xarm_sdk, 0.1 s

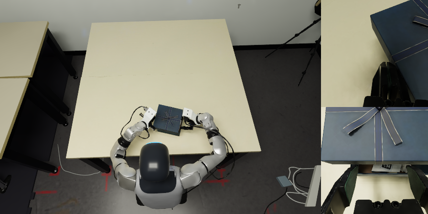R 334 -148 108, 22 68 -70, 96 -27 4, 69. L 371 19 114, 65 -48 -58, -65 -75 -11, 0. Camera -108 -12 1171, 46 -1 -89, -4 -100 -1
right.set_servo_cartesian([334.2, -147.9, 108.1, 176.8, -45.6, 76.5])
right.set_gripper_position(713)
left.set_servo_cartesian([370.6, 18.8, 113.5, -169.5, -53.6, -49.5])
left.set_gripper_position(0)

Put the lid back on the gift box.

right.set_servo_cartesian([337.4, -147.5, 111.6, 175.3, -47.9, 78.9])
right.set_gripper_position(712)
left.set_servo_cartesian([369.2, -6.3, 115.9, -169.8, -54.7, -52.3])
